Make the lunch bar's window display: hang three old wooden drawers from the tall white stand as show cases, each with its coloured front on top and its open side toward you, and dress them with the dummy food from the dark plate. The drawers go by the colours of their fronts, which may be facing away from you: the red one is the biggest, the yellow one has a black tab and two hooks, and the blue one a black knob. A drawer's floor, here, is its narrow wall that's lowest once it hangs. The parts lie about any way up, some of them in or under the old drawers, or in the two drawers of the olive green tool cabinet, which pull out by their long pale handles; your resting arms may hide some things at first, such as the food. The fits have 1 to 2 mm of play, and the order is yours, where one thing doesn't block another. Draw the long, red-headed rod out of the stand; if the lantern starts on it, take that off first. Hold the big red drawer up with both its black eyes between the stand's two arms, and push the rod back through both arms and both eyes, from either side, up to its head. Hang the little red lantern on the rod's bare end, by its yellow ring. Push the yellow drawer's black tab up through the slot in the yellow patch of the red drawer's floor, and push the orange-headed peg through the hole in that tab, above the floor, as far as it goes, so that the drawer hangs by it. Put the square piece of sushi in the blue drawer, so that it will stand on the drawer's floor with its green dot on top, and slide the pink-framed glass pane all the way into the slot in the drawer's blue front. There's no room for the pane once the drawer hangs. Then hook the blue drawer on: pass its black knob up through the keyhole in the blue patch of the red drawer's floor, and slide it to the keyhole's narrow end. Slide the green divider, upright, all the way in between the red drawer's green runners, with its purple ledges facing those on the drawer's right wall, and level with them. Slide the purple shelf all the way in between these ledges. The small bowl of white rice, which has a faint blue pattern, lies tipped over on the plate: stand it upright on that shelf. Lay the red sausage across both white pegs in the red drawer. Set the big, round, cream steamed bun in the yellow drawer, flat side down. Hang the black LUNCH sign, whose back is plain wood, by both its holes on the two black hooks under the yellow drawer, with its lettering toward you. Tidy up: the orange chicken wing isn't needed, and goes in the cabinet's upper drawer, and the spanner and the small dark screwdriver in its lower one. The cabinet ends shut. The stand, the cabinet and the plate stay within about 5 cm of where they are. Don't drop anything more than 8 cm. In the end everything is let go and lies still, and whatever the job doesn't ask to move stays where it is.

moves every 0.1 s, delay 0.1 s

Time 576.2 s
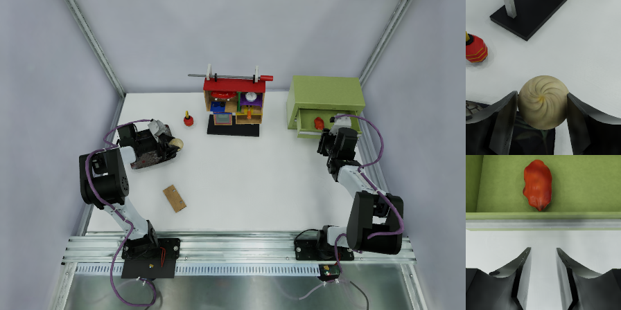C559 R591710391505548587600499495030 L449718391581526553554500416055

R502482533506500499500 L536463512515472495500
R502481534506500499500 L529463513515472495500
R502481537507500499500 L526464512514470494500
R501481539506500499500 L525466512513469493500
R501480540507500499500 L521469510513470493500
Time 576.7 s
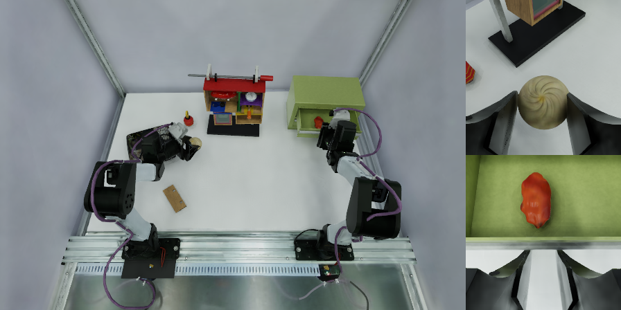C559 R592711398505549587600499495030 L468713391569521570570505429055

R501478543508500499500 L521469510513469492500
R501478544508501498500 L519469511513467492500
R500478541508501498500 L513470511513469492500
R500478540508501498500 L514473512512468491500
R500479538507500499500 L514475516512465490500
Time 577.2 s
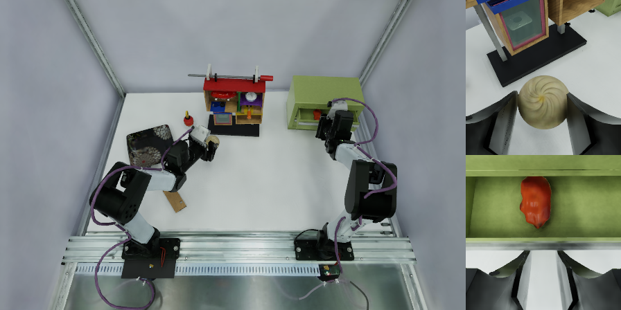C559 R592711409505550587600499495030 L485709390552514584584509446055

R500478534507500499500 L509477517511469490500
R500478531507500499500 L515472517512470489500
R499479527507500499500 L514470517513470488500
R499479525507500499500 L511471516512472488500
R499480524507500499500 L518475512512474489500
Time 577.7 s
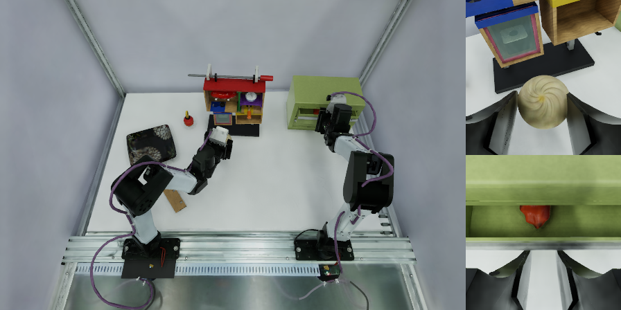C559 R593711416505549587600499495030 L497708394530508595594512469055

R499480523507500499500 L519477510511474489500
R499480522507500499500 L516478511510475489500
R499480521507500499500 L517481509509478490500
R498480519507500499500 L511483507508481491500
R498480518507500499500 L509485508507484492500
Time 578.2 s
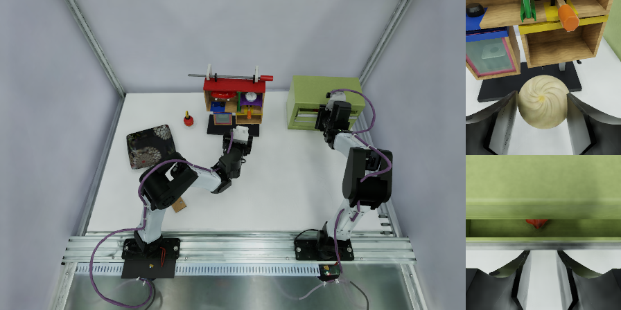C559 R593711419505549587600499495030 L511706397512499599599509488055

R498480517507500499500 L506487506506487493500
R498480516507500499500 L504488505505490494500
R498480516507500499500 L503489505504492494500
R498480516506500499500 L503490505504494495500
R498481514506500499500 L503492504503495495500
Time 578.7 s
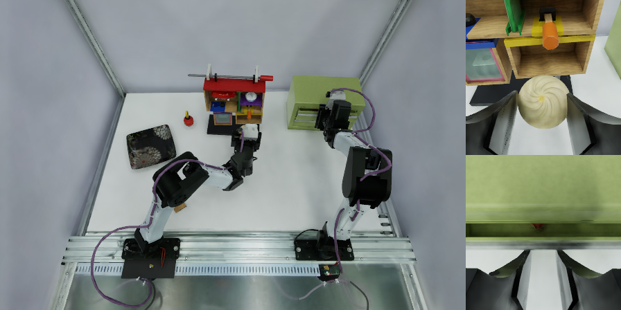C559 R593710421505548587600499495030 L517703400503495600600507497055

R499484510505501500500 L503494503502495496500
R500491505504501500500 L501496502502496496500
R501497502 L501496502502496496500
R501498501 L501496503502496496500
R501498501 L501496503502496496500
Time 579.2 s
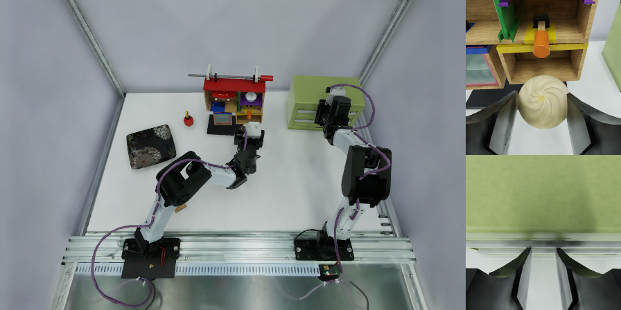C559 R592707424505545589600498495030 L519703402502494600600505498055

R501498501 L499495501502496496500
R501498501 L496496500502496496500
R501498501 L495497499501496497500
R501498501 L495497499501496497500
R501498501 L495497499502496497500
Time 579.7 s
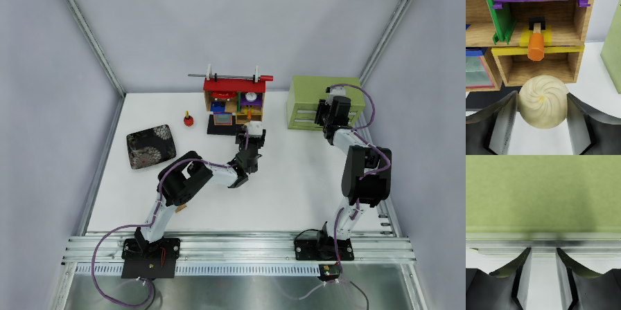C559 R592706424505545589600498495030 L520703402502493600600505498055

L496496499502497497500
L498496499502498497500
L499496500502499497500
L499496500
R500501499 L500498500
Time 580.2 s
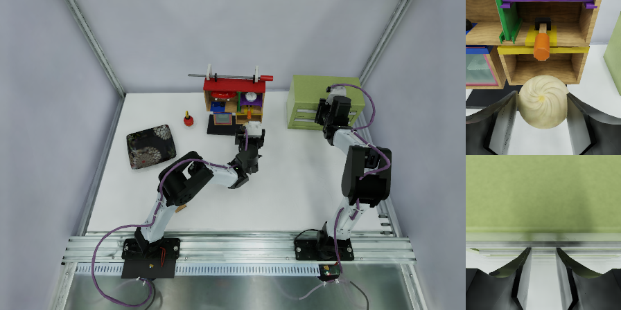C559 R592706424506543590600499494030 L519702402499492600600503501055

R500502498
R500502498
R500502498
R500502498
R500502498
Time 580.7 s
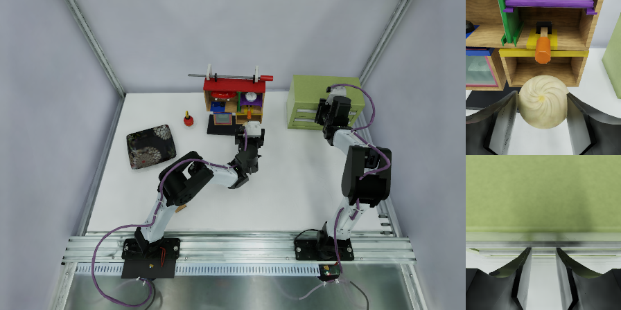C559 R592706424506543590600499494030 L519701402498491600600501502055

R501501496 L499501503
R501501494 L498502507499500501500
R501502487 L498502512
R500502480 L499502517
R499500470497499500500 L500501522
R499498464496499500500 L498502526
R498495460495499500500 L497502527
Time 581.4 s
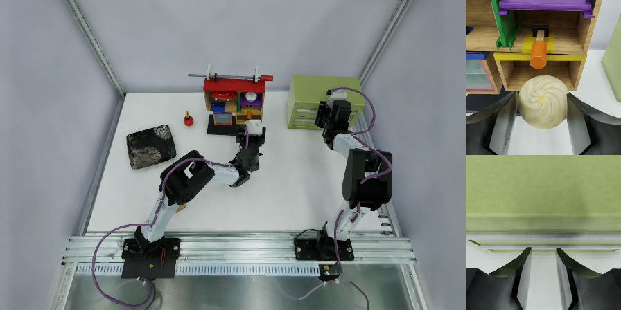C559 R592705420506541591600498494030 L520701405498491600600501502055

R497496459494499501500 L497503525
R497502466493499501500 L499503518
R498508467491499501500 L500503515
R498515468489499501500 L500502512
R498520467488499501500 L500502512
